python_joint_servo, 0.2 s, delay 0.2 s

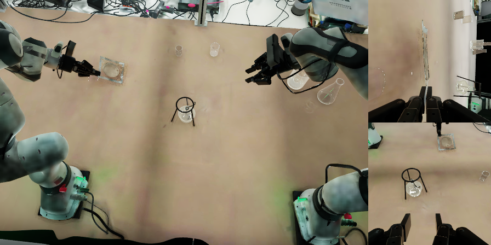R joints 21 -10 4 -138 59 133 -106, 434 -195 292, 1 71 -71, 100 -2 0, 41. L joints 27 36 -8 -115 -57 108 62, 530 496 71, 0 -89 -45, -2 -45 89, 5. Camera -230 22 1211, 43 2 -90, 9 -100 2
right.servo_j([0.364, -0.173, 0.063, -2.410, 1.035, 2.319, -1.849])
right.gripper.move(0.041)
left.servo_j([0.472, 0.634, -0.137, -2.001, -0.997, 1.892, 1.079])
left.gripper.move(0.005)

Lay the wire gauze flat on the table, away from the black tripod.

right.gripper.move(0.040)
left.servo_j([0.350, 0.536, -0.095, -2.100, -0.905, 2.148, 0.996])
left.gripper.move(0.045)
